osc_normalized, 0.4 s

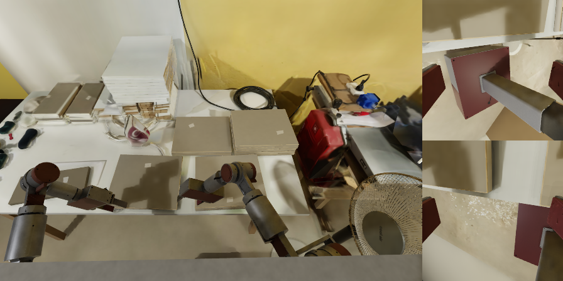R 418 101 111, 8 51 -85, 1 -86 -52, 84. L 392 397 118, 5 -57 -82, -7 -82 57, 84. Base. Head 0 50. Camera 58 3 925, 65 0 -76, -2 -100 -1

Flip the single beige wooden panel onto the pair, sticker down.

[0.000, 0.000, 0.000, 0.000, 0.000, 0.000, -1.00, 0.000, 0.000, 0.000, 0.000, 0.000, 0.000, -0.99, 0.112, 0.049, 0.000, 0.000, 0.000]
